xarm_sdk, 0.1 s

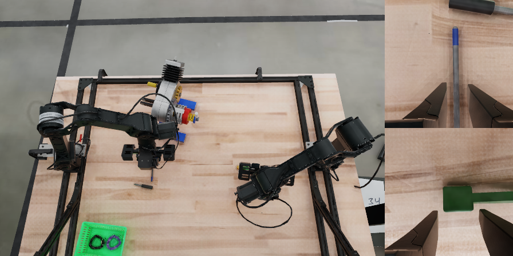R -25 -252 35, 45 -11 -89, 15 99 -5, 33. L -2 165 32, -34 1 -94, 2 100 0, 15. Camera -276 -16 1053, 38 2 -92, 0 -100 -3
right.set_servo_cartesian([-24.5, -252.2, 34.9, -176.8, 27.1, 173.0])
right.set_gripper_position(347)
left.set_servo_cartesian([-1.6, 164.8, 32.4, 179.9, -19.9, 179.1])
left.set_gripper_position(162)

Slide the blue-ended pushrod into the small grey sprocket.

right.set_servo_cartesian([-20.6, -252.6, 26.6, -176.2, 27.6, 173.2])
right.set_gripper_position(334)
left.set_servo_cartesian([-6.4, 164.6, 16.6, 179.8, -19.9, 179.1])
left.set_gripper_position(144)
